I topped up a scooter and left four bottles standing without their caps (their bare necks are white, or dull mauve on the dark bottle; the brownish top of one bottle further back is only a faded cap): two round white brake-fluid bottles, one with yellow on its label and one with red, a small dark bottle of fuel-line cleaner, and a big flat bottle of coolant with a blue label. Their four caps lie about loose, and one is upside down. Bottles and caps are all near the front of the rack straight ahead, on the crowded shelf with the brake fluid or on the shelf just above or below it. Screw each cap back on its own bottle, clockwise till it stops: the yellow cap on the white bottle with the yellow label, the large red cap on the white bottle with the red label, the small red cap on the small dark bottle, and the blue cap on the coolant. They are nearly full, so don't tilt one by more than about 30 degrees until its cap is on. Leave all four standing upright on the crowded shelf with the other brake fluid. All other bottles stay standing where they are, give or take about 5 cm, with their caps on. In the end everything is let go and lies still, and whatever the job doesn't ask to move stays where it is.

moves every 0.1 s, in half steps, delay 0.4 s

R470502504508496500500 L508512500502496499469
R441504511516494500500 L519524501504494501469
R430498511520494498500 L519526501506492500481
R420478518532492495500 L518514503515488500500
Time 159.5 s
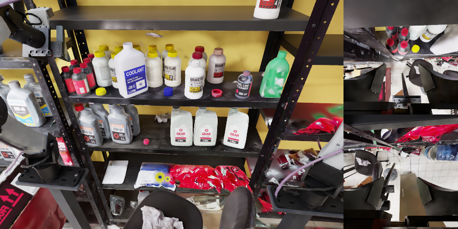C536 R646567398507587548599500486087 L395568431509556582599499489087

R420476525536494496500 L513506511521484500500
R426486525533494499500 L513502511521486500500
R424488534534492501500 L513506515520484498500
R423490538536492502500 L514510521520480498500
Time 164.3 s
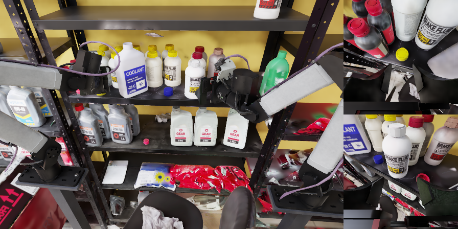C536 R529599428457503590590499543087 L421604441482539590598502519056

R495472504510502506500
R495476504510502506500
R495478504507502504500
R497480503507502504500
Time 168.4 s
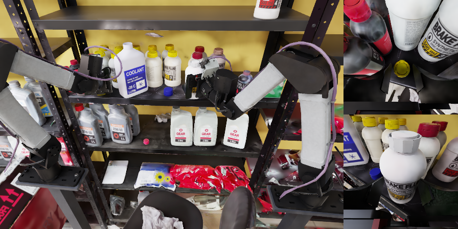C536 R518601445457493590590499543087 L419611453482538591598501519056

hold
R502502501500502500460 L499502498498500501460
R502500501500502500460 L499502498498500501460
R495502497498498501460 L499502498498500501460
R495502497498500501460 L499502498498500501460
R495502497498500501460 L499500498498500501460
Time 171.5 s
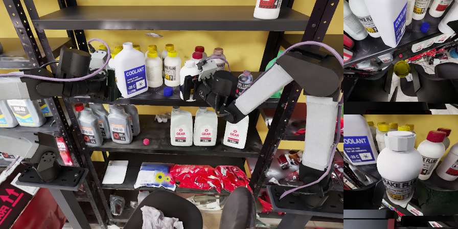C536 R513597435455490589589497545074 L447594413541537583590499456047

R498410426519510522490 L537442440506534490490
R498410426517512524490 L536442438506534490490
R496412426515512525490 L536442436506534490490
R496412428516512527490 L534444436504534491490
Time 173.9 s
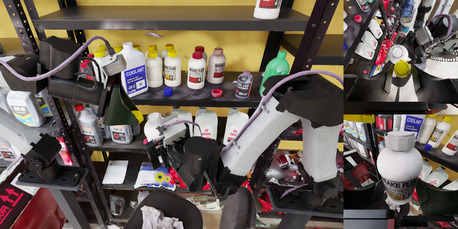C536 R487608365451497587586483548074 L476580358592537514516499401047

R497470482495506518490 L501472496500502492490
R495468483495506518490 L499482498500502494490
R495472483495504518490 L499486498
R498472486496504516490 L500490500
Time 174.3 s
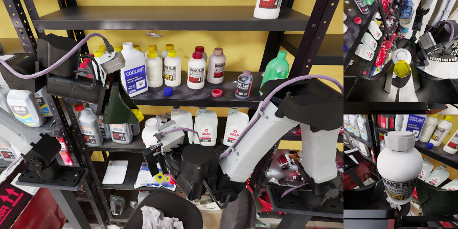C536 R486609361451497587586483548074 L476577357593536513514499401047

R500470492497504518490 L502494499
R498468494497504518490 L502496499
R499466496495504518490
R499462496495504520490
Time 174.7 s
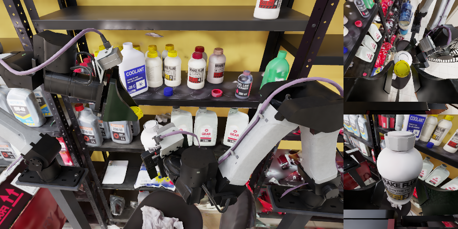C536 R485609359451497587586483548074 L476575357593534512513499401047

R499462496495504518490
R499464496497504518490
R499468496496502516490
R501474498497502513490
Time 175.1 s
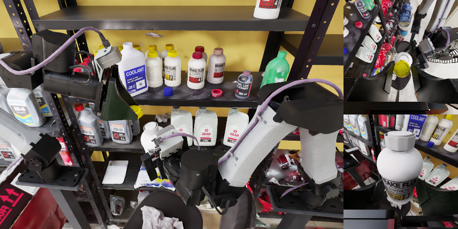C536 R485610359451498587586483548074 L476575357594533512513499401047

R502480499498500509490
R500482500
R500486500
R500490500
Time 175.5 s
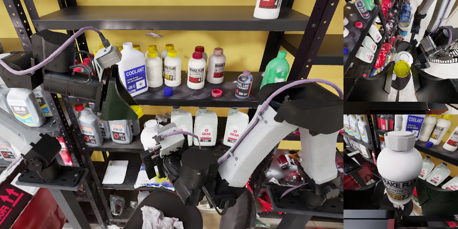C536 R485608358453496588588488546074 L476574357594532512513498401047

R500496500
hold
hold
hold
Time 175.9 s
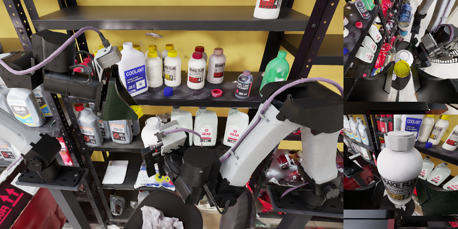C536 R485606358454495589589491545074 L476574357594532512513498401047

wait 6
L523500500499500496490
L546500500498500494490
L564500499496500493490
L570504499496500493490
L554502501496498495490
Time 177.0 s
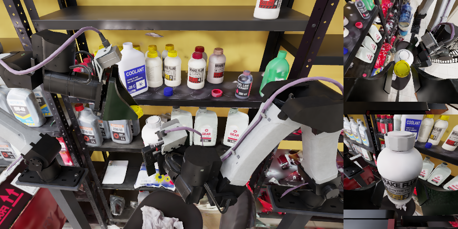C536 R485605358454495589589492545074 L476574357594532512513498401047

L532498503498498492505
L516496504498498492500
L512506505
L508522506
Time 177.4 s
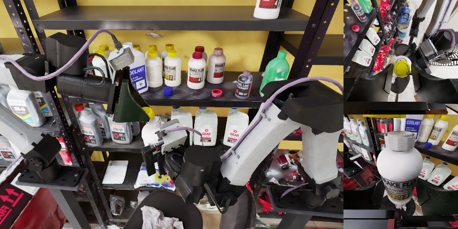C536 R485605358454495589589492545074 L483575355595531511512497401047

L508538506
L505550505
L504560505500498508500
L502552506500498508500
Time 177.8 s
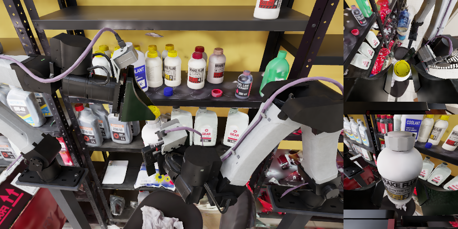C536 R485605358454495589589492545074 L487574355596527510512496401048

L502550506500498506500
L502550506500498506500
L502556506500498508500
L502554506500498508500
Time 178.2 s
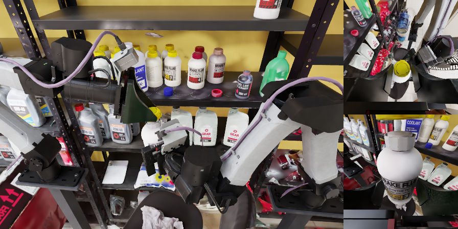C536 R485605358454495589589492546074 L488575355596525510512495401048

L502548506500498508500
L502546506500498508500
L500544506501498510500
L500544506501498510500
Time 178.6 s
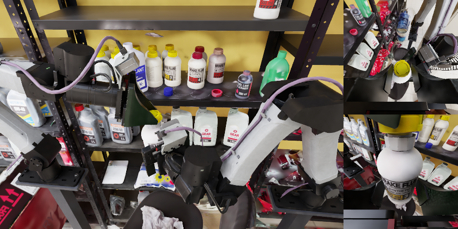C536 R485605358454495588588492546074 L488577355596524510512495401048

L500546506501498510500
L500546506501498510500
L498544507501498512500
R498494501 L497538505501498512500
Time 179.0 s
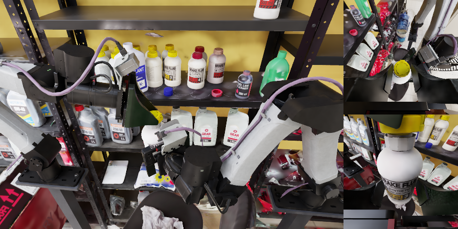C536 R485606358454495588588491546074 L488577355597523510512495401048

R496490499 L495534504501500512500
R496490499500500506490 L494534502501500510500
R496488499498500507490 L492532500501500510500
R496488499498500507490 L493528498501500510500
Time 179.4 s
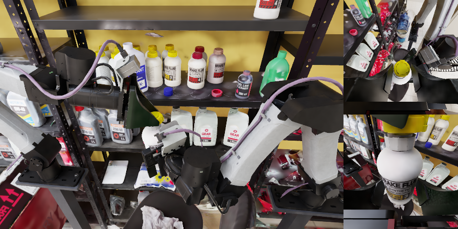C536 R486607358453496588588488546074 L489578355597523511512495401048

R496488499498500507490 L493522498501500510500
R496488499500500506490 L495518497498502509500
R496488499 L495512497500502506500
R496488499 L495512495500502506500
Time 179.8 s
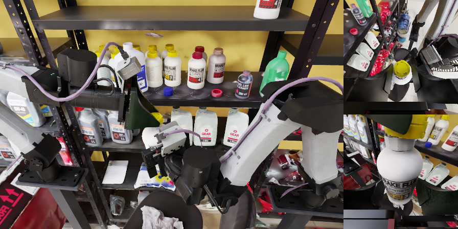C536 R486607358454496589588488546074 L489579356597523512513495401048

R496488499 L495508495
R496488499 L495510495
R496488499 L497508497
R496490499 L498506499
R496492499 L498506499
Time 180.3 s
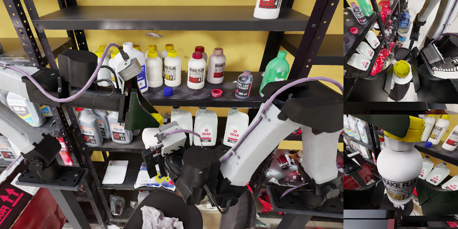C536 R486607358454497589588488546074 L489580356596524512514496401048

R496492499 L498506499
R496496499 L497508497
L498506499
L498506499
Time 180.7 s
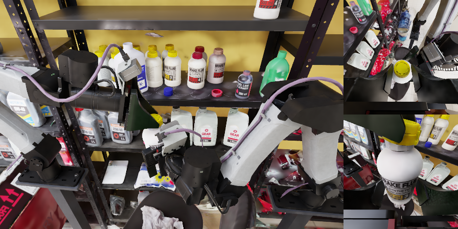C536 R486607358454496589588490545074 L489581356596525512513496401048

L496506499
L496504499
L496504501
L498506501
L498506499
L498506499
L496504499
L496504501
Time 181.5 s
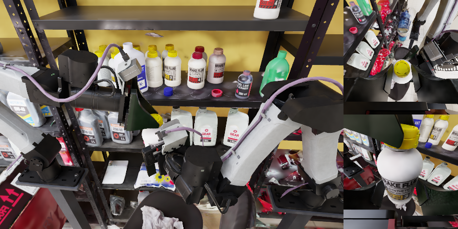C536 R485605358454495589589492546074 L489581356596525512513496401048

R498498501500500500490 L490516494500506508500
R498494501499500504490 L485528490500514516500
R498490499498500509490 L479540483502522522500
R498488501497500511490 L473552478502528529500
R500486500497500513490 L472554473504538528500
R502486501496502514490 L469556469504548528500
R503488503496504514490 L470550467503556524500
R505488503496504514490 L472546466502560520500
R505488503496504514490 L472542466501560518500
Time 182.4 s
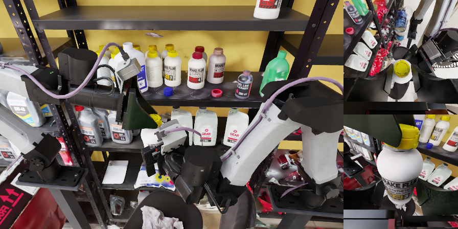C536 R485605358453495588588491547074 L488581355596525507508495400048

R507490504496506514490 L474540468500558516500
R500492500493490512490 L480532472501556512500
R492492494493476512490 L484522473504554507500
R486496487494460508490 L486512471507556502500
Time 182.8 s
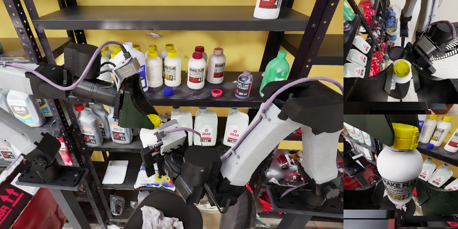C536 R484605357451495587587491548074 L487580354596526485486497401048

R484498480495446504490 L489502468509558495500
R485496475494440500490 L489488468510560491500
R490500478495440495490 L491474476511556487500
R494500485495444497490 L492480486509552489500
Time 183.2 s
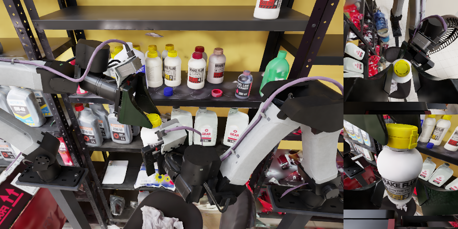C536 R484606358451495587587493548074 L487581355591527469468498405048

R496500487496444499490 L493486490509550489500
R501500487494448500490 L493486491507544490500
R503496487494452502490 L496486493507540490500
R501490483497456503490 L495484491507538488500
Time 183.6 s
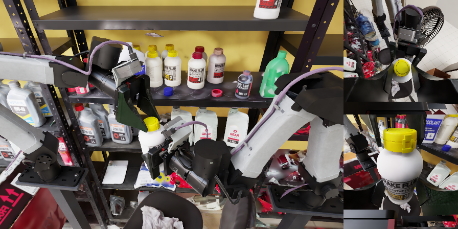C536 R483605355433497575575496566074 L486582352581528448446500416047

R503488481497460505490 L494482487505536488500
R506488484497464505490 L495484489505532488500
R508486485497466505490 L495482491505530488500
R511486487499470504490 L496480493503528489490
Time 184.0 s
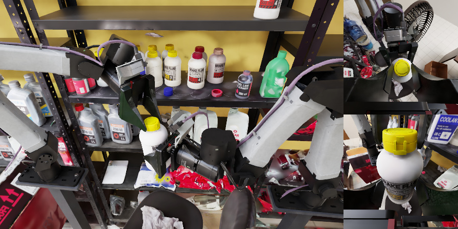C536 R482607356418500558558498582074 L485583353568530433430501429047

R511484487498472507490 L498480492503526489490
R511486487498474507490 L498480492503524489490
R511486487498474507490 L499478490503524487490
R514486490500482506490 L506476492501516487490
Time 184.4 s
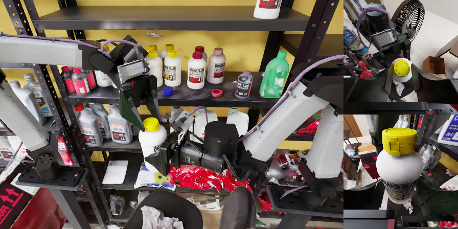C536 R482607356411502546546499589074 L485584352559531425421502439047

R514484490500488508490 L510474493500510485490
R513482486500488508490 L507472488500510485517
R513482486500490508490 L507472488498508486517
R514484490500492508490 L510472491500508485513
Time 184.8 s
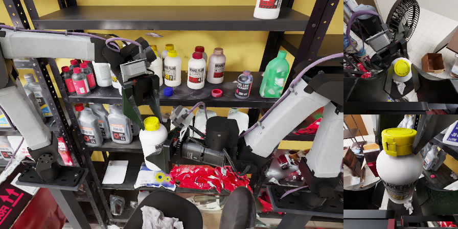C536 R482607357408503539539500592074 L485584353552533421416503446047

R516496498 L516468498503506481500
R517498501 L517472501505504480500
R518498503 L517472501505504482500
R519500507 L515460502504502484500
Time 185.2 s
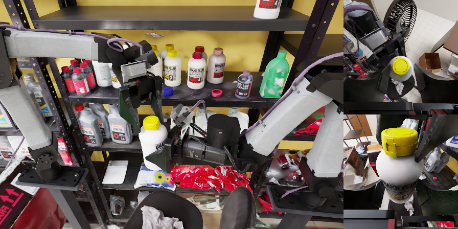C536 R482605355406501535535501594074 L484584352549532419415500448063

R515504508499504504490 L511454503503500489500
R508510508 L505462503502500493500
R508522508499508496490 L505470503499496496500
R509532510498512492490 L505474503499492496500
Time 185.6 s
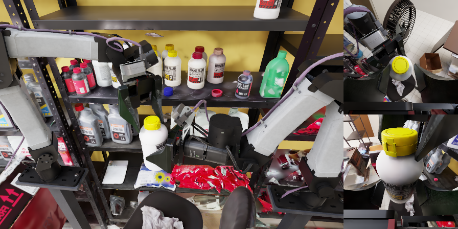C536 R482604354406500533533501594074 L484583352549531418414502449063

R509538510497514490490 L508472506499490496500
R510540512499518490490 L508468506500488494500
R510542514499516490490 L505470505502490493500
R509548510499520488490 L502466506504486491508
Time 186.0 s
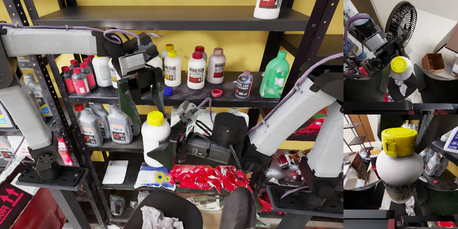C536 R483601355406495534534502594074 L485579352550530419414504449063

R508556508498522484490 L499468504504482491508
R508562506499520482490 L499472504504484491505
R505564505499516482490 L502476506504486493500
R505562509499514482490 L504482505504490493500
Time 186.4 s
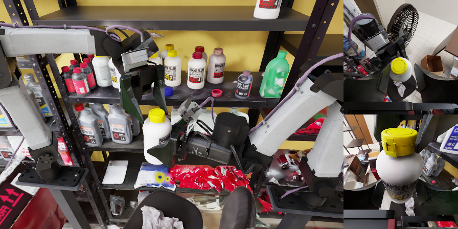C536 R484600356408492538538503593074 L487577353553529420416502446065

R505560509499510482490 L504490505505492495500
R504558505499508482490 L501490504506494492500
R503558503499508482490 L501490504506496492500
R502552501499506482490 L501488502506496492500
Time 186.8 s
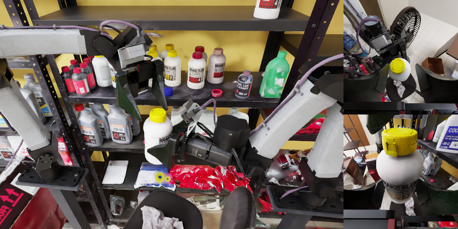C536 R484600356410491543543504590074 L486574353557528423419502441071

R502538499500502485490 L503492503505498495500
R502522499499500490490 L503498503
R502516499500500492490 L503504503
R501516498500500494490 L503504503
